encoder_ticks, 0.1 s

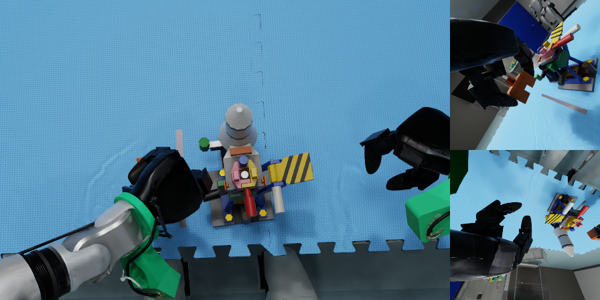R joints -50 -82 65 25 14 -45 8, 284 -208 189, -16 34 -93, 66 73 15, 23, tips -2 67 133, -3 98 132, -43 38 56. L joints -76 72 -96 -27 43 15 0, 299 102 158, 55 26 -80, -24 96 15, 56, tips 8 -53 136, 5 -116 137, -37 -38 67. Camera 79 29 1040, 29 -2 -96, -7 -100 0
1484,1117,2791,2334,2202,1533,2138,23,-2,67,133,-3,98,132,-43,38,56,1182,2863,951,1744,2533,2213,2045,56,8,-53,136,5,-116,137,-37,-38,67

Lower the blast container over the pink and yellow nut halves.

1484,1117,2791,2334,2202,1533,2138,30,-2,68,133,-3,97,131,-43,38,56,1125,2793,996,1680,2476,2249,1930,11,8,-53,136,5,-116,137,-37,-38,67
